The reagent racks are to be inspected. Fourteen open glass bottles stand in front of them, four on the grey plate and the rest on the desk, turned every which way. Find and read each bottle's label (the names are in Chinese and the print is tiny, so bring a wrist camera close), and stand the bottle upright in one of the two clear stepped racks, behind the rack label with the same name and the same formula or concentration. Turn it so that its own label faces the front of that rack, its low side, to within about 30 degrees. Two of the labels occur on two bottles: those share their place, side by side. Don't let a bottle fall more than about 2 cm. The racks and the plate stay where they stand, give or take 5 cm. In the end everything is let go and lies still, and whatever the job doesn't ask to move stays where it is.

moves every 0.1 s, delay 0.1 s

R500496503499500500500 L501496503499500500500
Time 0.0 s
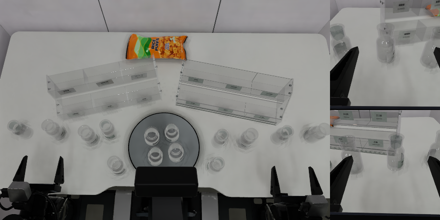C568 R585683284501502600600504499097 L414684292503505600600497497097

R499493507497500500500 L502492506498501500500
R491488513495494499500 L509488511496506501500
R485486517494490498500 L518486515494512502500
R475485520494483497500 L530487519493519502500
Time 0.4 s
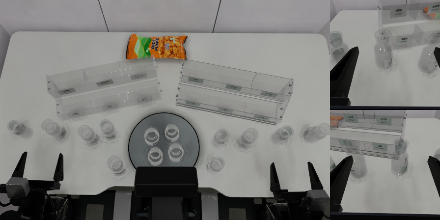C568 R581679288493506600600503507097 L417679295509507599600497491097

R469486522494478497500 L537488520492523502500
R464488520494475498500 L540491518492526502500
R458490516494470498500 L544492515493529502500
R460492510497470498500 L541495508495529501500
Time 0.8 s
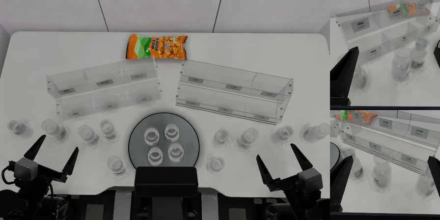C568 R564672294455512588589501545097 L435672300546512588589499454097

R471494509498477499500 L535497505496526500500
R473496499499477500500 L529498497497524500500
R474497492499478500500 L527498491498523500500
R484498492500486500500 L517498491500515499500
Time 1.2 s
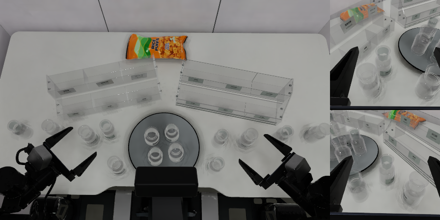C568 R554670294431512572572502569097 L447670299571514569570498429097

R489498492501489500500 L512499491500511499500
R495500495501494500500 L506501494500506500500
R500501501 L502501498
R501502502
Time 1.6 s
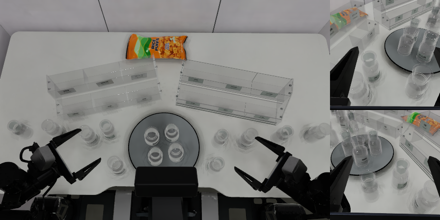C568 R550668291422511562563501578097 L450669297579513560561498420097

R501502502
R501502501
R501502501
R501501501
hold
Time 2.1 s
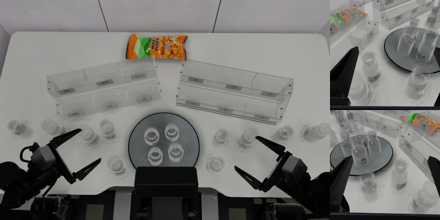C568 R550669291423511562563501578097 L450669297579513560560498420097

hold
R498503503498497498460 L499503502499498501460
R496506506497495496460 L497505504497496503460
R493510512493488492471 L494508509493492507471
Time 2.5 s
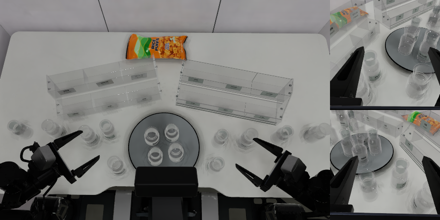C568 R550669292422513561561500579073 L450670297578515561562497421073

R489514514491480487490 L492509513491489510491
R489516520488477483500 L492510515487486513500
R488517521487473480500 L491513516483483515500
R485516520489471479500 L494513515481484514500
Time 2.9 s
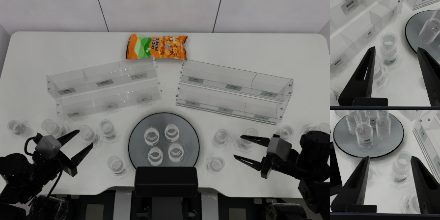C568 R546677298414540530531496595054 L444676304555540573581497441054

R485516520491471478500 L494515516479484513500
R485516518494473480500 L494515517480485510500
R485515517497476482500 L494514517483487508500
R488511512499483487500 L494512513488491506500
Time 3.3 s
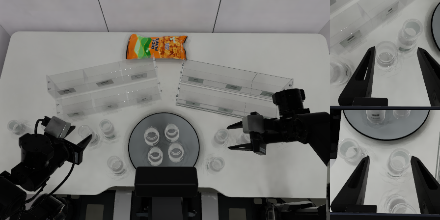C568 R542683305423564500499499600054 L441681309535562570591496458054

R489506508499489493500 L496509509492494504500
R494502503500494497500 L497505505496496502500
R496500500500497499500 L499501503
R498500498
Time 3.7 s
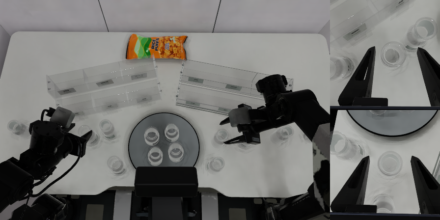C568 R540685308429570491487500599054 L440684312528570565593496464054

R498500498
R498500498
R498500498
R498499498
hold
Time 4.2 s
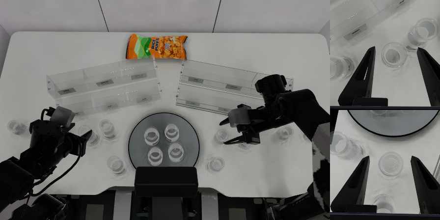C568 R540685308430570490486500599054 L440683312527570566594497465054

hold
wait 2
R499511501 L500513501
R499523502 L501525503
R500527500 L500531500
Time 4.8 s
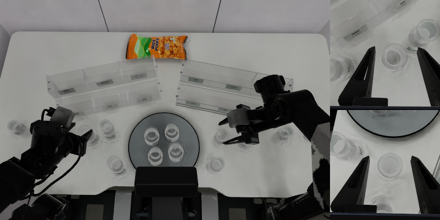C568 R539687309430570490486499599054 L440686313527570566594496466054

R500526499 L499528499
R500515499498500500467 L500517499499501501466
R500507499498500499467 L500508499499501501466
R500501499499500500480 L501501500500501500480
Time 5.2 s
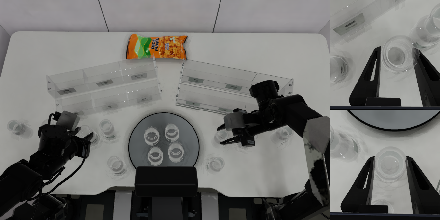C568 R539694309430571489485500599034 L439694313526571566594497466038

R500501500500500500487 L501500500500501500483
R500501500500500500487 L501500499500501500483
R500501500500500500487 L500501499500501500483
R500495501 L501497500
R500489502 L501493501
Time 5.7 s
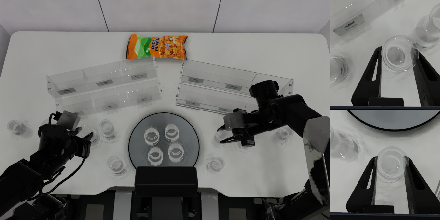C568 R539694308430571489485501599034 L440694313526571565594497465038

R496478513500510500490 L502483507501501500490
R493471523501519500490 L504475513502503499490
R489466531504526501490 L506466523502505499490
R487465536505530501490 L506463528501507500490
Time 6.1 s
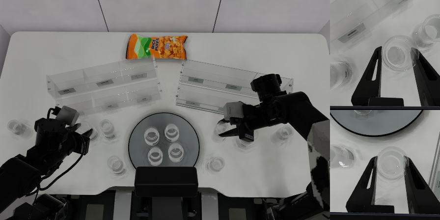C568 R537686316431572504512506599034 L441687316530571563592497460038

R487465536505531501490 L507461534501508499490
R487466534504532501490 L507463535500509499490
R486467532504532501490 L506464537500509500490
R486467532504532501490 L506464538500509500490
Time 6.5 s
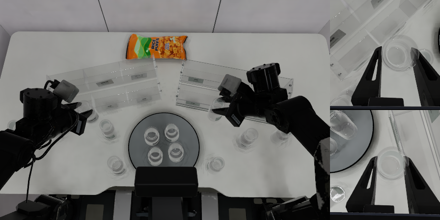C568 R534675330443573538558504581034 L444672328539571559585497447038

R486467532504532501490 L508467541500510500490
R485468533503532501490 L508471543500510500490
R483474535502531501490 L509482546499509500490
R482477539502531500490 L510491548499508500490
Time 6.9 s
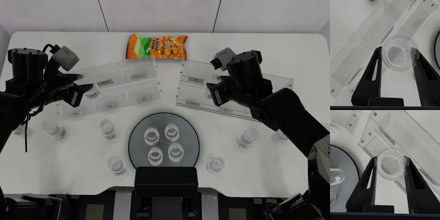C568 R531665342465571561588502548034 L447660340547570554577498436038

R482488539501527500490 L509505542498507500490
R482497538501523501490 L507514535498505500490
R487503528500515500490 L504515523498503500490
R490503519501508500490 L502511514
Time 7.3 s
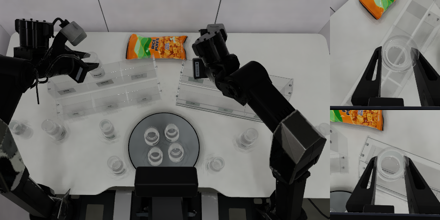C568 R525662358492571569599501510034 L450662356551571548571497430038

R495500509501504501490 L501503506
R498496503 L501498503
R500496500 L501496501
R500496500 L501497501
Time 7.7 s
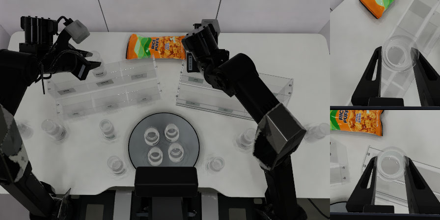C568 R524663360494571570600501507034 L450663357551572547571496430038

R500497500 L501497501
R500497500 L501497501
L500498500
R500497500 L500499500
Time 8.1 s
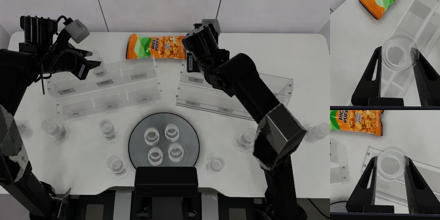C568 R524662360494571570600502507034 L451663357551571548571496429038

R500498500
hold
hold
hold
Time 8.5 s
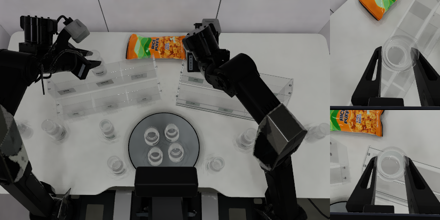C568 R524662360494571570600502507034 L451663357551571548571496429038

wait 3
R499502499501500499490 L501503501501500501490
R498505498501500497490 L502506501
R499508497 L502508500
R498509499 L501509500
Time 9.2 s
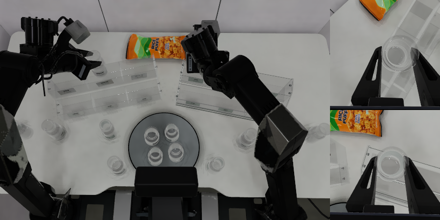C568 R524663360495570571600500506034 L451664357551571549571497429038

R500510500 L500510500
R500510501 L500510500
R501513500 L500513500
R501516500 L500515501
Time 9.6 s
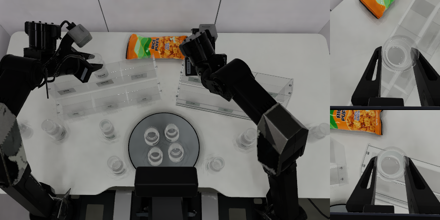C568 R524667360495570571600500506034 L451668358551571549571498429038

R502521500 L500520500
R502525500 L500523500
R502524499 L500522499
R502520499 L500518499
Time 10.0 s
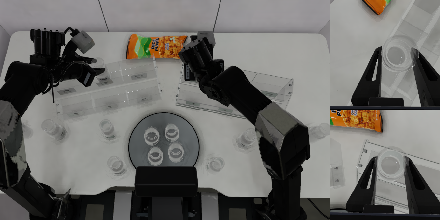C568 R523675360495570571600500506034 L451675358551571549571498429038

R502510500 L501509500
R502503500 L501503500
hold
hold
